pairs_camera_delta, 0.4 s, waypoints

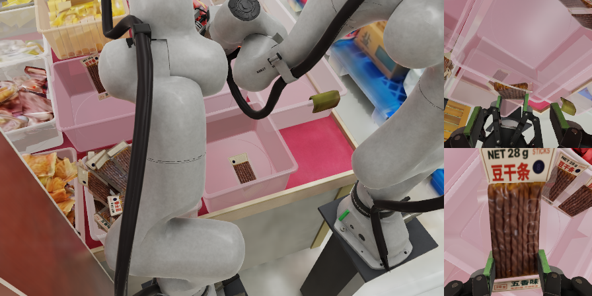R -56 -245 1167, -31 18 93, 58 -74 33, 52. L -122 -343 1123, 26 71 66, 53 -67 51, 83. Camera 1113, 0 -58 -82

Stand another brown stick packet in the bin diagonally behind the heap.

R: position x=-14 y=-14 z=+4 rotation rx=+2.0 ry=-1.2 rz=+1.0 grip=-38 | L: position x=-8 y=-1 z=-5 rotation rx=-1.7 ry=-2.2 rz=-1.4 grip=+1
